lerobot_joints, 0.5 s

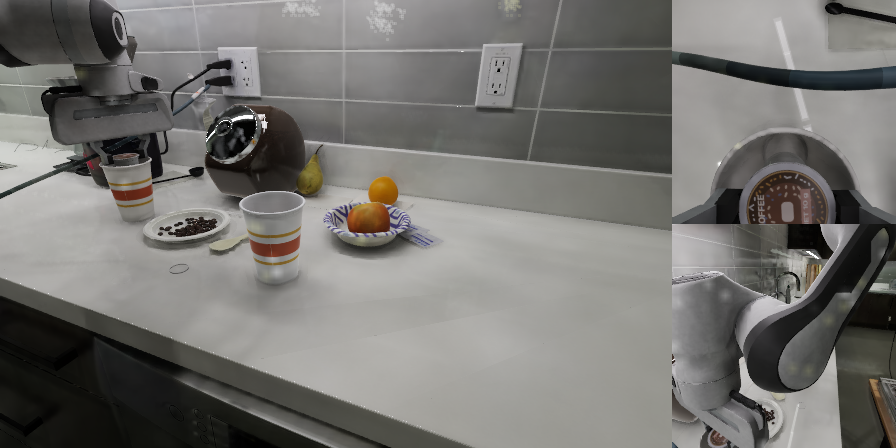R joints 7 27 24 -113 -16 136 11, 528 311 126, 0 0 -100, 97 -26 0, 48. Camera 52 -349 296, 83 38 -41, 42 -91 0
{"j1.pos": 7.2, "j2.pos": 26.8, "j3.pos": 24.5, "j4.pos": -112.8, "j5.pos": -15.8, "j6.pos": 136.3, "j7.pos": 11.1, "grip.pos": 62}

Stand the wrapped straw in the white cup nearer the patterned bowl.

{"j1.pos": 7.2, "j2.pos": 26.8, "j3.pos": 24.5, "j4.pos": -112.8, "j5.pos": -15.8, "j6.pos": 136.4, "j7.pos": 11.1, "grip.pos": 78}
